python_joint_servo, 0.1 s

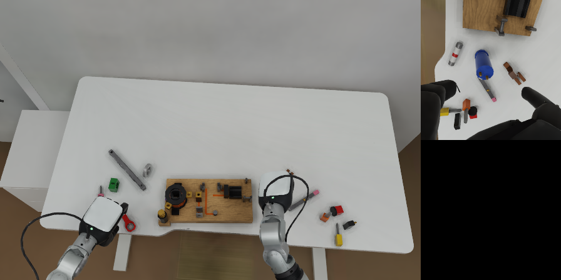R joints -6 -31 13 -31 -85 18 66, 342 -214 155, 19 -23 -95, 98 15 16, 82, tips -8 60 198, -15 162 200, -17 98 120, -37 101 116, -58 103 121. L joints 31 69 16 -9 41 -27 -6, 289 240 101, 35 -9 -93, 82 -45 35, 38, tips -6 76 200, -5 130 204, 5 92 124, 26 97 121, 46 101 126. Camera -3 -30 1193, 45 0 -89, 0 -100 0
right.servo_j([-0.104, -0.536, 0.232, -0.540, -1.480, 0.319, 1.146])
right.gripper.move(0.082)
right.move_thumb(-0.008, 0.060, 0.198)
right.move_index(-0.015, 0.162, 0.200)
right.move_middle(-0.017, 0.098, 0.120)
right.move_ring(-0.037, 0.101, 0.116)
right.move_little(-0.058, 0.103, 0.121)
left.servo_j([0.534, 1.204, 0.285, -0.151, 0.708, -0.468, -0.100])
left.gripper.move(0.038)
left.move_thumb(-0.006, 0.076, 0.200)
left.move_index(-0.005, 0.130, 0.204)
left.move_middle(0.005, 0.092, 0.124)
left.move_ring(0.026, 0.097, 0.121)
left.move_little(0.046, 0.101, 0.126)

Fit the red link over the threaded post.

right.servo_j([0.047, -0.616, 0.141, -0.632, -1.503, 0.333, 1.066])
right.gripper.move(0.090)
right.move_thumb(-0.008, 0.061, 0.198)
left.servo_j([0.420, 1.261, 0.179, -0.211, 0.813, -0.410, -0.196])
left.gripper.move(0.036)
